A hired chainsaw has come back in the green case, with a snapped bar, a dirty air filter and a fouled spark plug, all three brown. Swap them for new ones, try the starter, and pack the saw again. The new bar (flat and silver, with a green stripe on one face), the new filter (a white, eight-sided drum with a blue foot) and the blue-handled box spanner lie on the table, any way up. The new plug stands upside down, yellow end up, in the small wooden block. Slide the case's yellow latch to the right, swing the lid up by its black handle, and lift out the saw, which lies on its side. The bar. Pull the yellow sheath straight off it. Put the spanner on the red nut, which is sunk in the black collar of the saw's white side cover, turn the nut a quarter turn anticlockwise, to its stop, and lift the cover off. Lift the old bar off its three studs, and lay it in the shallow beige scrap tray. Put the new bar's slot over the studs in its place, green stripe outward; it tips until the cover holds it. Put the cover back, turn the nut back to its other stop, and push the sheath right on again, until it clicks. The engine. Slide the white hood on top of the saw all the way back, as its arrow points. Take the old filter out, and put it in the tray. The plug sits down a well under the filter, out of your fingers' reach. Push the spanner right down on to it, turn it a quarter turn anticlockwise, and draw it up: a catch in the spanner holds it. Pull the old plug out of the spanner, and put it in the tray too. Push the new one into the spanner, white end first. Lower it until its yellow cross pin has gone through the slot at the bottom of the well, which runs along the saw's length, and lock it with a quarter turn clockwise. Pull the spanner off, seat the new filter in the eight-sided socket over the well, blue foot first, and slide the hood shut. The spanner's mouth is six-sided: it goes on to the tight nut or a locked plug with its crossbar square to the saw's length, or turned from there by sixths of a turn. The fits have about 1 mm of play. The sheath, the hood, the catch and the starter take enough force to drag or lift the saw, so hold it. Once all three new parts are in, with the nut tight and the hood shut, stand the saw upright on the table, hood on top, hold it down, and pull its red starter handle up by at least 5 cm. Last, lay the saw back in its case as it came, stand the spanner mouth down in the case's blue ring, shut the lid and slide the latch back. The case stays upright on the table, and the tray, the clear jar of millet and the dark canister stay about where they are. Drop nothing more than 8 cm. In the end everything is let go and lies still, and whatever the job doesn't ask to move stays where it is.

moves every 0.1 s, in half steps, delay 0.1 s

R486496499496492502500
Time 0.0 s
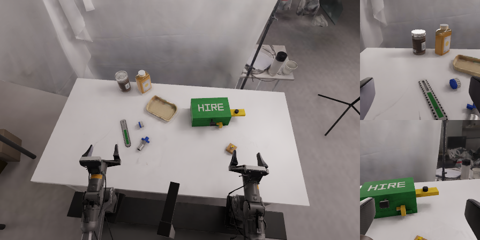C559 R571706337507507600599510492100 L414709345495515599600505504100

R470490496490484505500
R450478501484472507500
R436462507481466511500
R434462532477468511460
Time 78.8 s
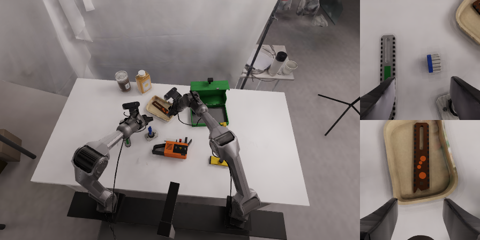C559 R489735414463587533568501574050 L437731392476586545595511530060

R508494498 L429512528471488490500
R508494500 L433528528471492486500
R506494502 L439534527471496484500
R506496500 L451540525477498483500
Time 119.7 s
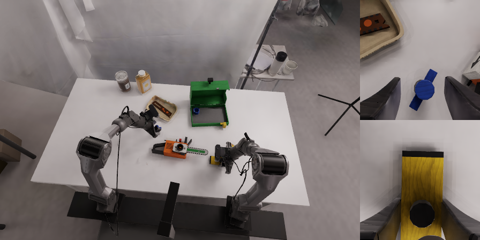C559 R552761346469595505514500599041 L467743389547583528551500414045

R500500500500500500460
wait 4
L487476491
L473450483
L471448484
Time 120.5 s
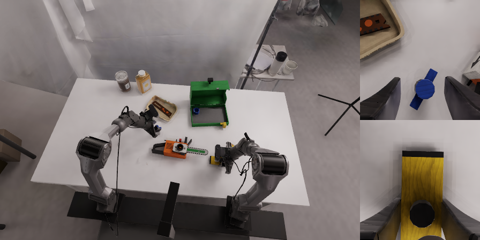C559 R552761346469595505514500599041 L467742388547583529551501414045

R502476502 L481450483
R502450502 L491456486
R507436514500504500490 L516462469492496508500
R514432529502506498490 L536464454489490513500
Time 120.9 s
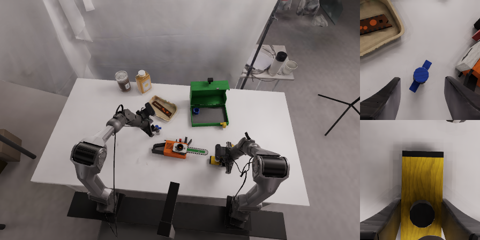C559 R552758345469595504515501599041 L464735386547584528552500414045

R514448531502506498490 L536470458489490513500
R501464524 L540482454493482514500
R491478517 L545488451495474518500
R491484513 L557492449505466514510
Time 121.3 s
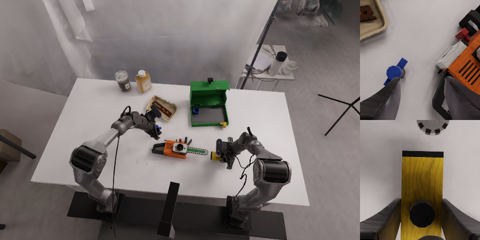C559 R552752348470595504517502599041 L471733376535590524559498419045

R497484510 L562492455513462509510
R501486510 L543490476514472503505
R503486510 L547494475516478495500
R503486510 L554496471517484489500
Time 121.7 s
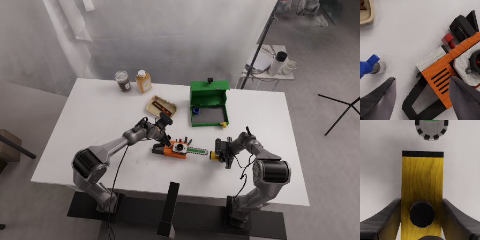C559 R551751348470595503517502599041 L480734369525591533572505431055

R503486510 L564496464519484487500
R503488510 L560496467515490485500
R502492506 L551496471511494483500
R500496502 L541498474507498486500
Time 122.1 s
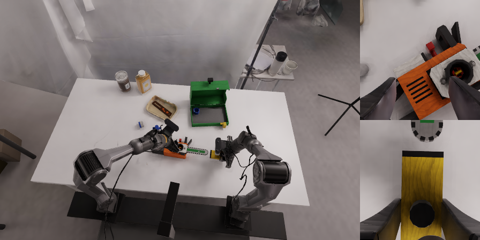C559 R552750350470595505517500599041 L489735363528587542577506437055

L535498478505500488500
L529498482505502490500
L523498487506502492500
L519500489504502494500
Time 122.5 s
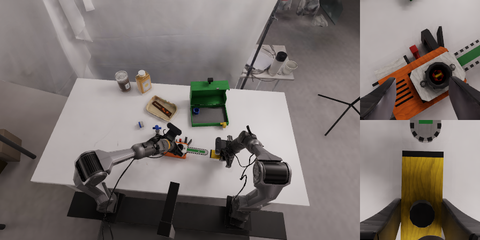C559 R552750350470595505517500599041 L493735360531585543578503437055

L517500489504502494500
L517502489504504496500
L517504487504504496500
L515504489502504496500
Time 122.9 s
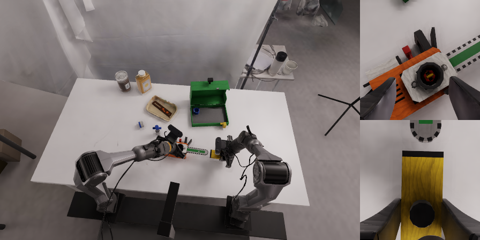C559 R552750350470595505517500599041 L495736358534583544578502437055

L512500491
L508498496
L506498498
L506498498
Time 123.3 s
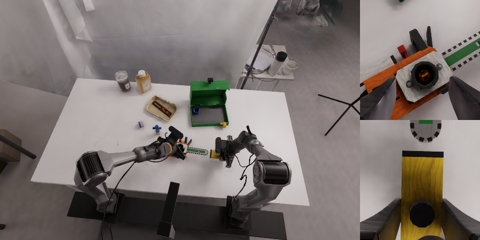C559 R552750350470595505517500599041 L496737357535583544578501437055

L506498498
L506496500
L506496500
hold
hold
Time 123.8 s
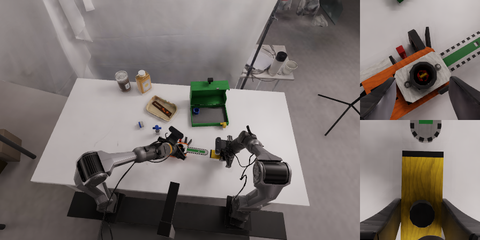C559 R552750350470595505517500599041 L496737357535583544577501436055

hold
hold
hold
R500502504502498502490 L507516512
R498504508 L513532521
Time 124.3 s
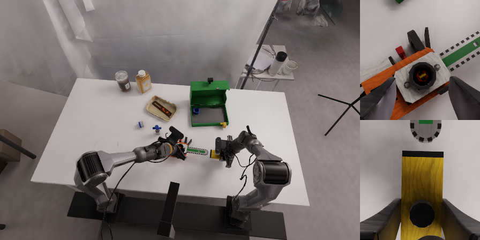C559 R552750350470595505517500599041 L497737357535583544577501436055

R498504508 L518538527
R498504508 L518536529502498498500
R500504508 L511518523
R500504508 L507504518
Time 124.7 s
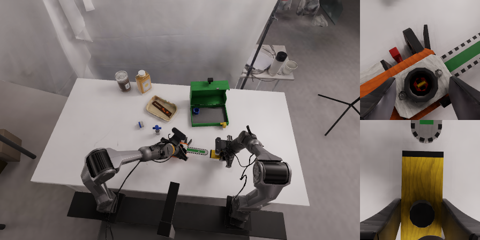C559 R552750350470595505516499599041 L499744359535583543576501435055

R492504506 L503494512
R484502505 L501492512
R478502505 L501494510
R476500505500500502490 L501494510
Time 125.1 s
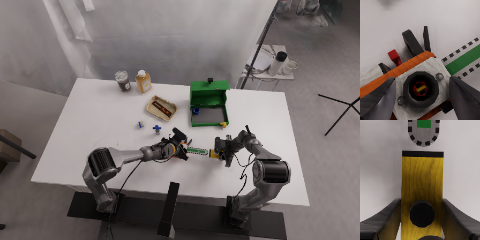C559 R550750351469595506515499599041 L500744360536583544576501435055

R468500506 L498494508500498498460
R460500506 L498496506500498498460
R444500507 L500498502500498500460
R434502508 L504498498500500498467
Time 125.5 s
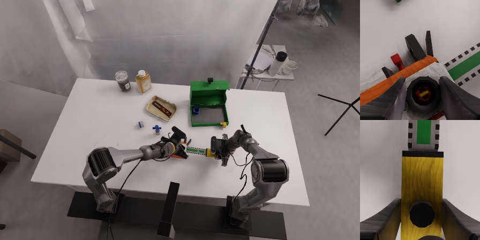C559 R544750352469595506514498599041 L499744361535582544577501436034

R430502510 L502498498500500498467
R434502510 L502498500500500500467
R456502506
R462502504
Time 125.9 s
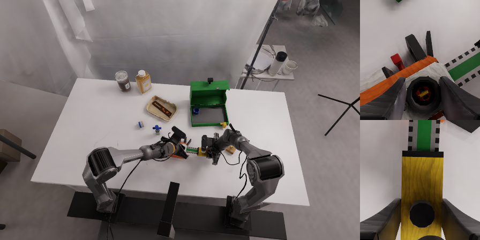C559 R534749353468595506514499599041 L499744361535582545577501436034

R462502504
R464504504
R470504504
R476504503
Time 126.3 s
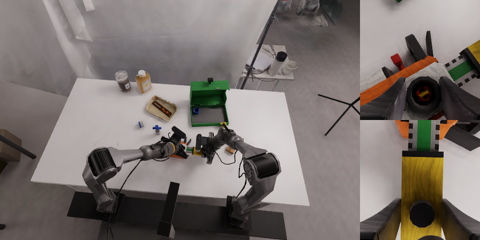C559 R528749354468595506515499599041 L499744361535582545577501436034

R486504501
R488504501
R486504501
R486504501
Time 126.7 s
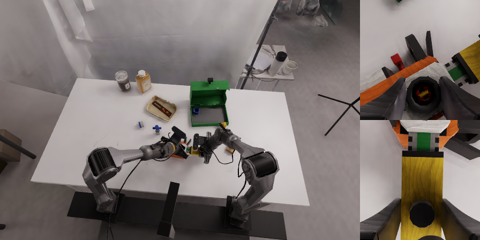C559 R525749355468595506516499599041 L499744361535582545577501437034

R486504501
R486504501
R490504501
R496504500
